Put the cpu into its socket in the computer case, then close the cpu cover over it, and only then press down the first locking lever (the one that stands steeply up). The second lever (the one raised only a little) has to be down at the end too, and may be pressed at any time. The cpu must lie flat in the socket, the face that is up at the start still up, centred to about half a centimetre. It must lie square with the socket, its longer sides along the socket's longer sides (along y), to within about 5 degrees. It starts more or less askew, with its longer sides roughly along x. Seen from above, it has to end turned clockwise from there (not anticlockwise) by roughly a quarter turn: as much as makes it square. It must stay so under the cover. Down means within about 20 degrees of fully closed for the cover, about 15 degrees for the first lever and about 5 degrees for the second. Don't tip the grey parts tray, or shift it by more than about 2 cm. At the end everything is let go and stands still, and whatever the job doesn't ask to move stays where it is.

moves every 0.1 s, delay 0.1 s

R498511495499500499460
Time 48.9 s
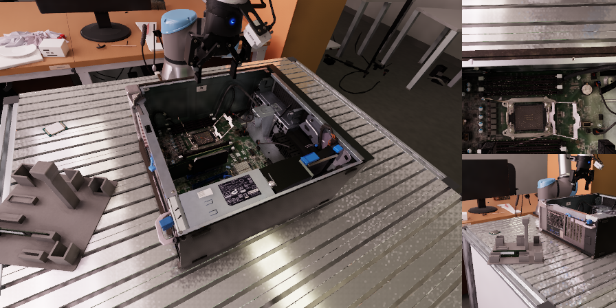C548 R497575374494600505590503544087

R497523491499500499460
R494543483498499498460
R493553479498499497460
R492560478498499497460
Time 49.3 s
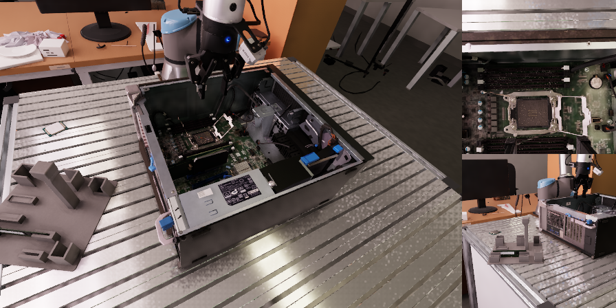C548 R495585370496600503590502544051

R493559481498499497460
R495556487498499498464
R496553491499499498480
R498543496500500499492
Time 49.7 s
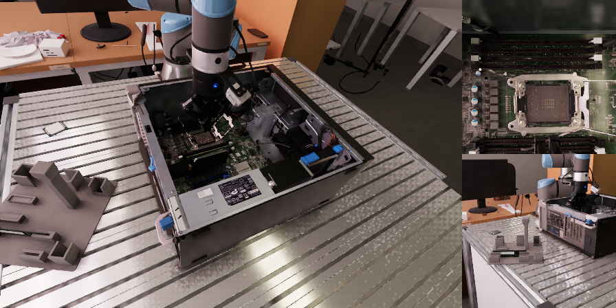C548 R493607363499600500589500545004

R499536498
R500524500
R500518500
R500508500
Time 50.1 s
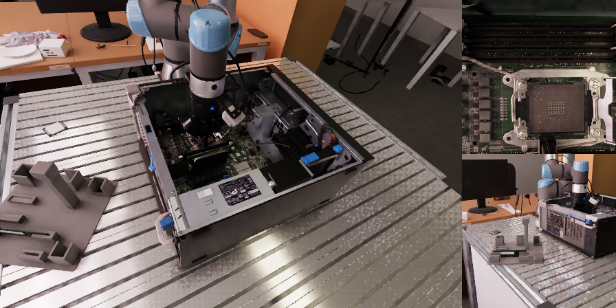C548 R493619362500600500589500545000

R500503500
hold
hold
R496487499499503500540
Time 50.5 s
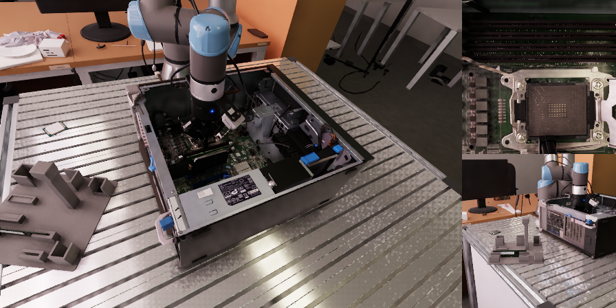C548 R493620363500600501589500545000

R492475500499506500540
R486453499499511500540
R482442500500513500540
R476433500500516500540
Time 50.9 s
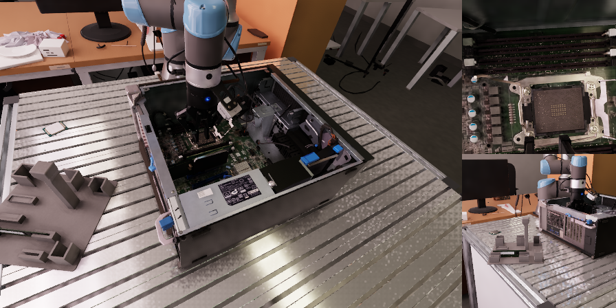C548 R489610363500600500593500537031

R473434501500517500530
R462440502499520500518
R453447503499521500505
R440463504499522500500
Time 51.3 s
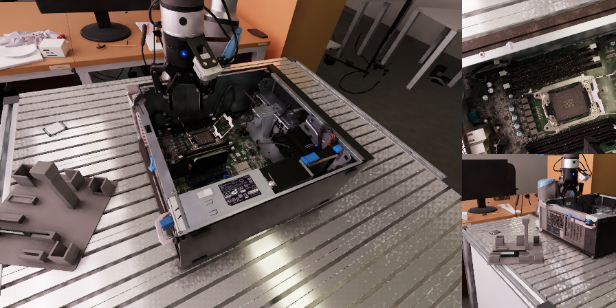C548 R475584364500600500599500511068

R435474504500521500500
R430489505500520500500
R429495505500519501500
R428499506500519501500
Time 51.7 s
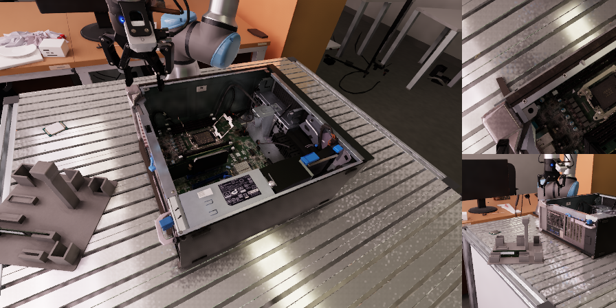C548 R454578365500600500599500488068

R428499506500519500500
R428502505500519500500
R428506505500518500500
R430514505500517500500
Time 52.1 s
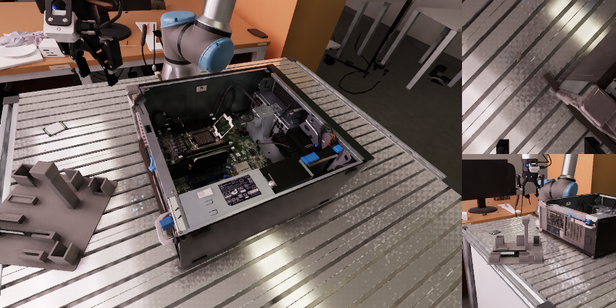C548 R424579368500600501592500461068

R431520506500516500500
R435530505500515500500
R438536505500513500500
R445542504500511500500
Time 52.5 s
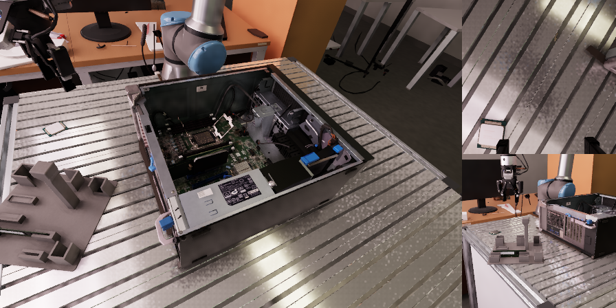C548 R400589370500600501583500444068

R450544504500509500500
R463536503500507500500
R472526503500505500500
R487512501
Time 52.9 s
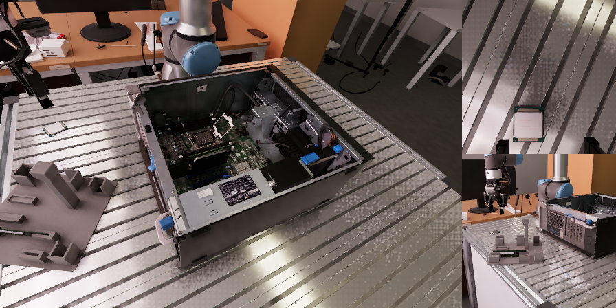C548 R386602371500600500578500437068

R494505500
hold
hold
R499510500
R499520501
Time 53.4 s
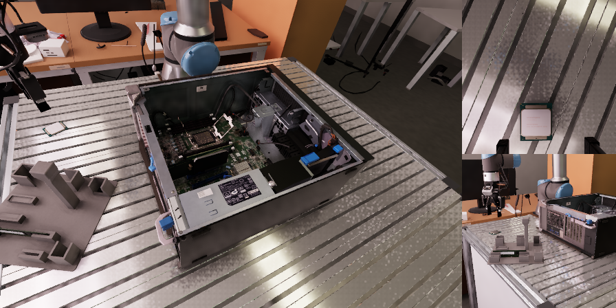C548 R383604371500600500577500436068

R499535503
R499541504
R499543505
R500540504
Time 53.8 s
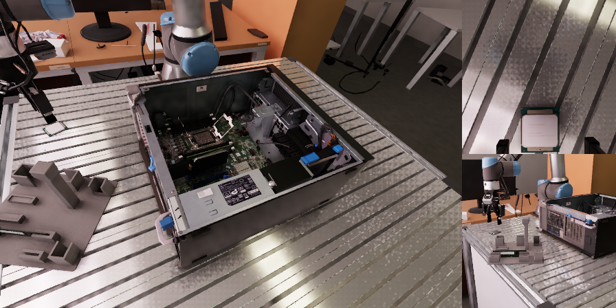C548 R383616372500600500577500436068

R500530503
R500521502
R500509501
R501504501
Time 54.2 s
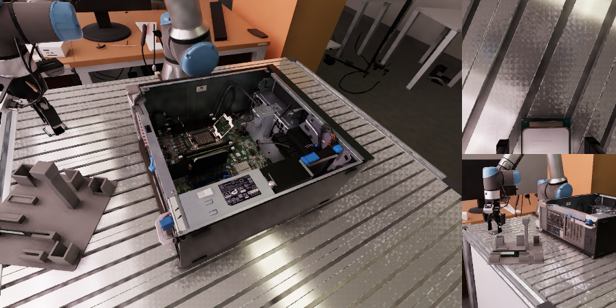C548 R383626372500600500577500436068

hold
hold
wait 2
R500500500500500500460
R500500500500500500460
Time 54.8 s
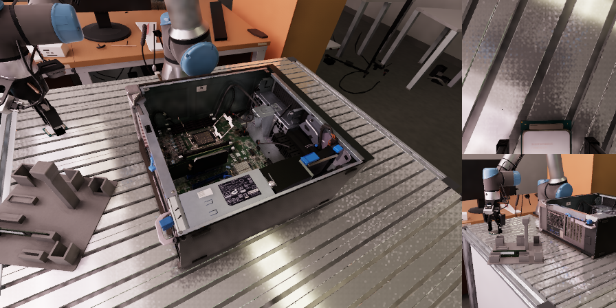C548 R383627373500600500577500436068

R500500500500500500460
R500500500500500500460
R500500500500500500460
R500500500500500500460
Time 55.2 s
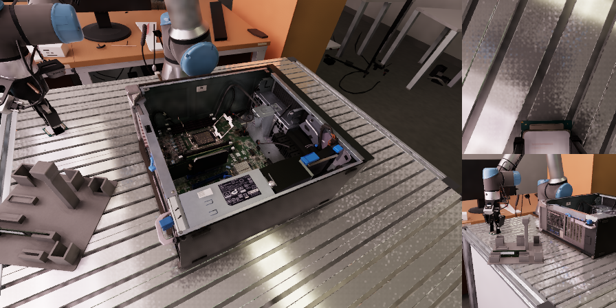C548 R383627373500600500577500436042

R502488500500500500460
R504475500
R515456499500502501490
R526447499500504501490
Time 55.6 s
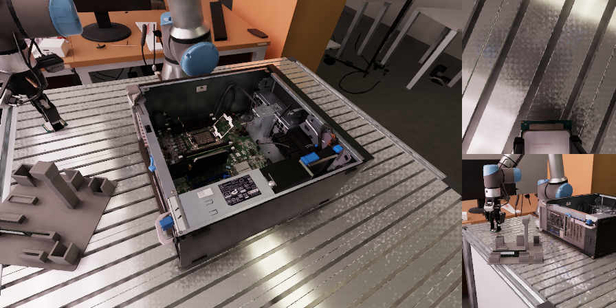C548 R385619373501600501576500436042

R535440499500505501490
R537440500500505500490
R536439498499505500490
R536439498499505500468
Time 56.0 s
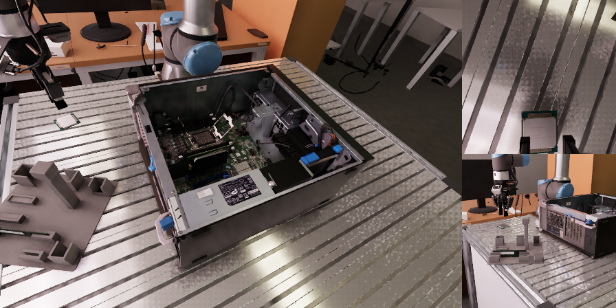C548 R398597373500600501572500431020

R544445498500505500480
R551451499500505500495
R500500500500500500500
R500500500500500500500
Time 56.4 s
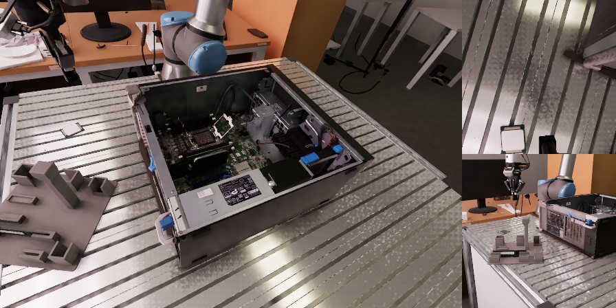C548 R412582372500600500569500427000

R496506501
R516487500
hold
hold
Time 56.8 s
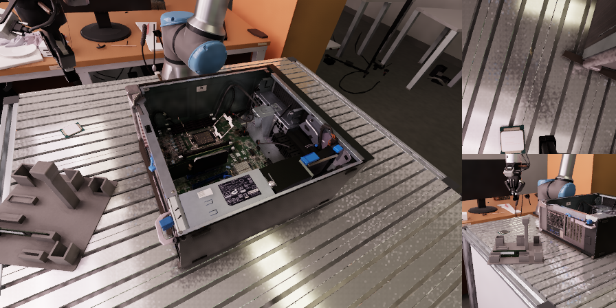C548 R412583372501600501569500427000

R494512500500500500540
R489524500500499500540
R484540501500498500540
R483546501500498500540
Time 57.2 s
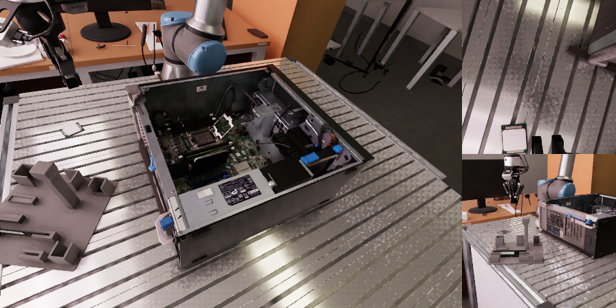C548 R408590372501600500569500428025

R481550501500498500540
R481549501500498500530
R481549501500498500518
R482550501500498500505
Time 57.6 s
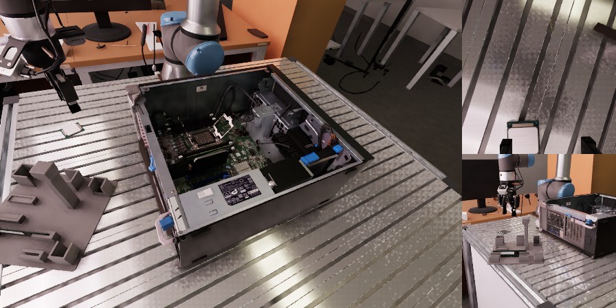C548 R401608372500600500571500430067

R483547501
R483544501500498500500
R488532501
R492523501
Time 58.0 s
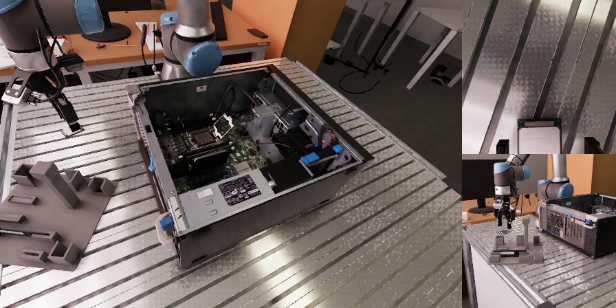C548 R395622373500600500573500431068

R497510500
R499505500
hold
hold
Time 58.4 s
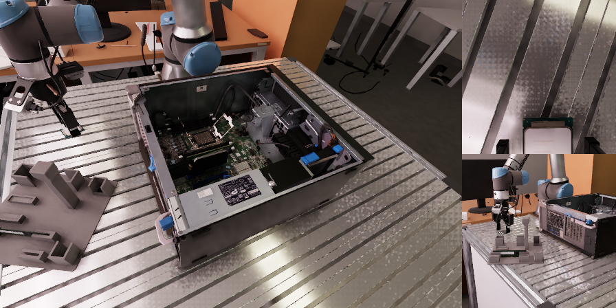C548 R394626373500600500573500432068

R500501500500500500460
R500501500500500500460
R500501500500500500460
R501501501500500500460
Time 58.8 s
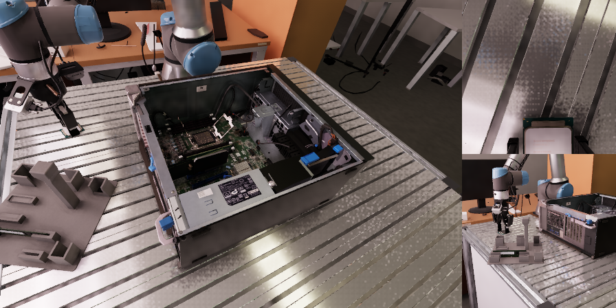C548 R394626373500600500573500432047

R501500501500500500460
R501500501500500500460
R501500501500500500460
hold
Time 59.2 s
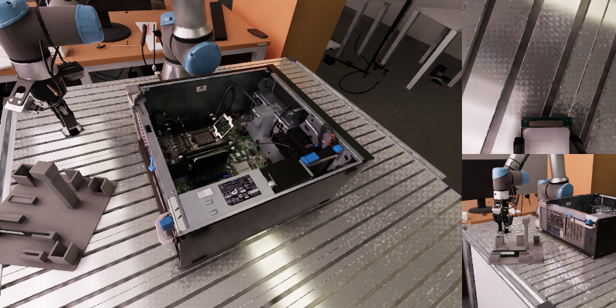C548 R394626373500600500573500432042

hold
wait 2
R502488500
R504475500
R514454499500502500490
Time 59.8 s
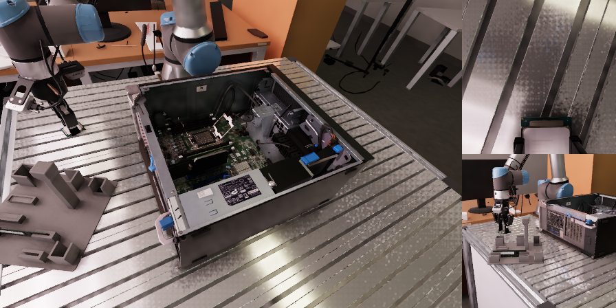C548 R395623373500600500573500432042

R524444499500504500490
R532436498500505501490
R533436498500504501490
R535435498500504501490
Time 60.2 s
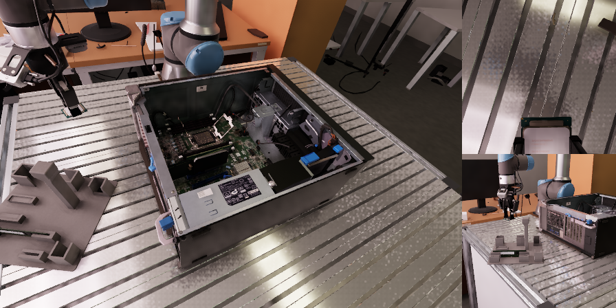C548 R404605373500600500570500428042

R535436499499504500490
R544445498499505501490
R553454498499505501490
R564473498500506501490
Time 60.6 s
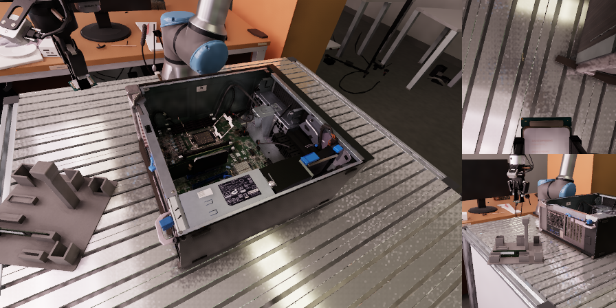C548 R419583372500600500566500424042

R568486498500506500490
R572497498500507500490
R572499498500506500490
R572500499500506500490
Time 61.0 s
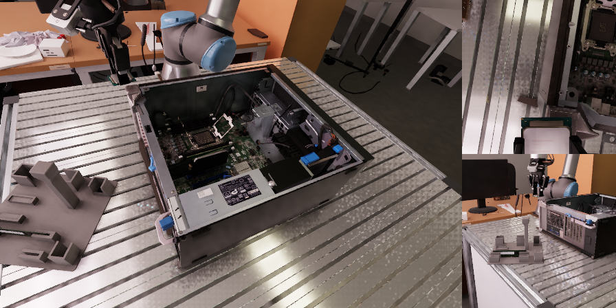C548 R444578372500600500559500419042

R572500499500506500490
R571506499500507501490
R570512499500507501490
R561527499500506500490
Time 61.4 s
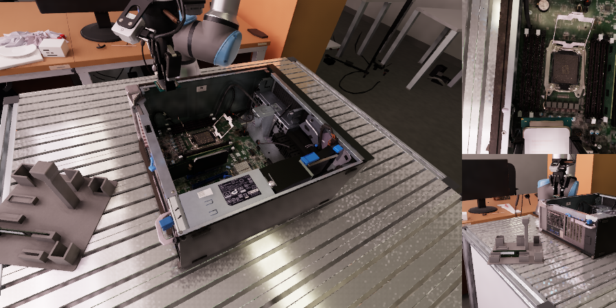C548 R474580371499600500551501414042

R553536499500506500490
R536536499500504500490
R525528499500503500490
R510514500
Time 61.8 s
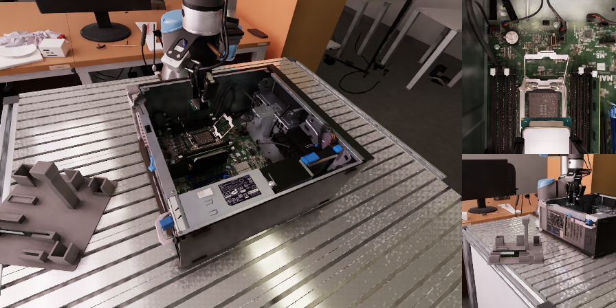C548 R489591371499600500546501411042

R505506500
hold
hold
R500514500
R500528500
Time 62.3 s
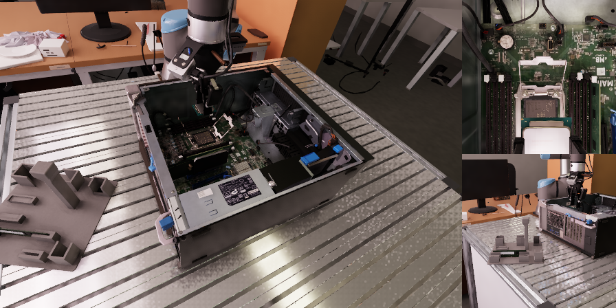C548 R491594371500600500546500411042

R500546501
R500553500
R500551501
R500542500
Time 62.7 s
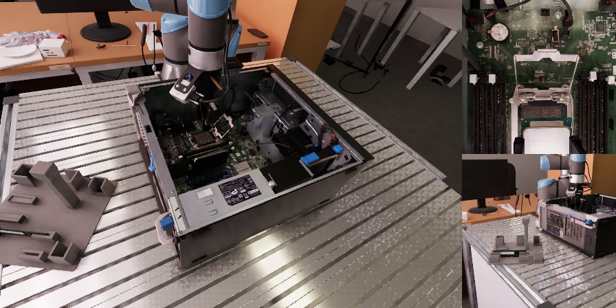C548 R491612371500600500546500411042

R500527500
R499518500
R499507500
R499503500
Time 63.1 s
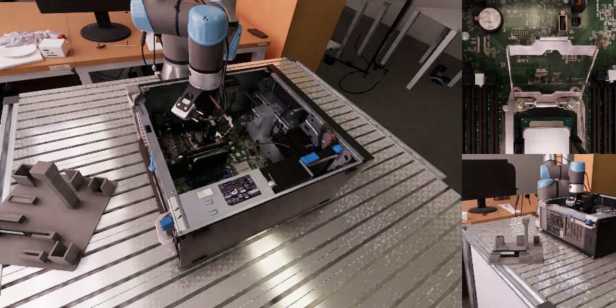C548 R491620371500600500546500411042

hold
hold
R501500500
R502500500
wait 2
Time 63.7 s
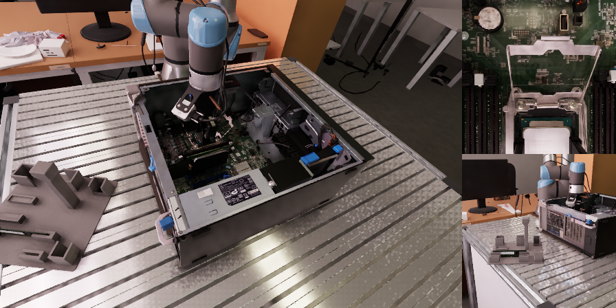C548 R491620371500600500546501411042

hold
hold
R500499499500500500514
R500499499500500500508
R500499500500500500508
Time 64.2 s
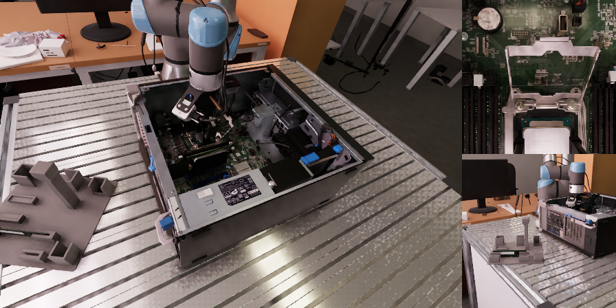C548 R491620371500600500546500411044

hold
R500486500
R500473500
R500476499
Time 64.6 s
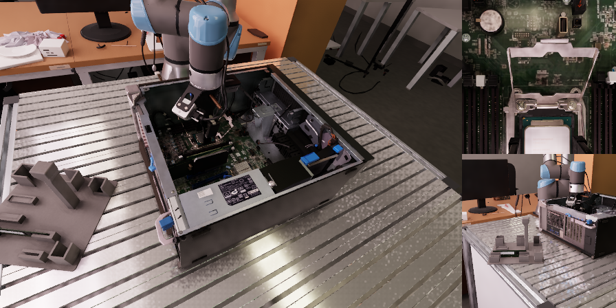C548 R491618371500600501546501411050

R500490500
hold
hold
R509491505500500500460
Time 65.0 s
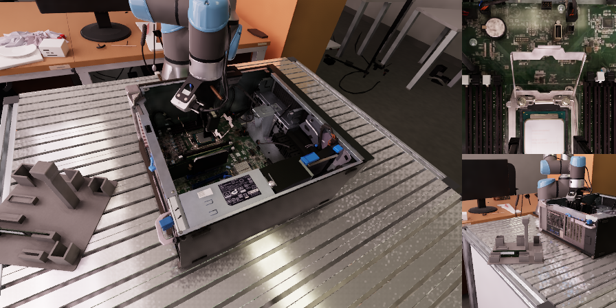C548 R491613371500600500546500411050

R518483509500500500460
R535472517500500500460
R545468523500500500466
R552476526500500500481
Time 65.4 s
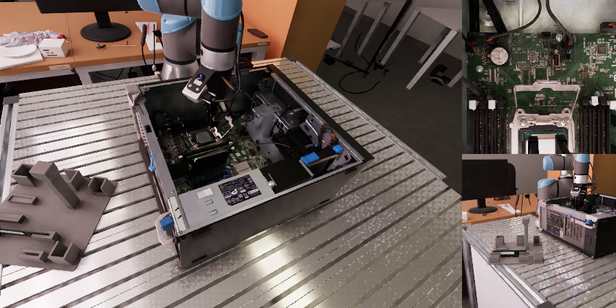C548 R499607376500600501546501411014

R550489525499500500490
R535509517
R520520510
R499521500
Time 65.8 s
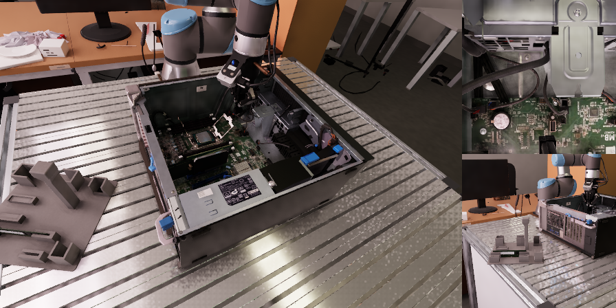C548 R515604383500600500546500411000

R488514495
R476499488
R471490487
R467486484
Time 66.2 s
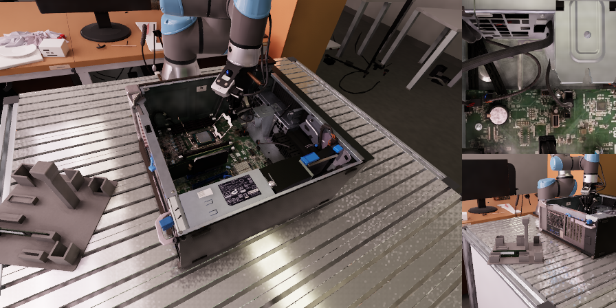C548 R509607381500600500546500411000

R466490483
R466499482
R466506482
R469516484
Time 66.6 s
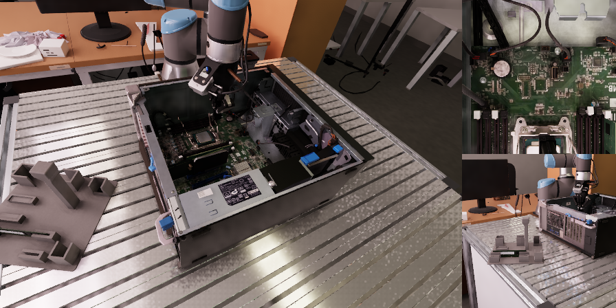C548 R498605375500600500546500411000

R472523487
R480528491
R484530493
R491525497
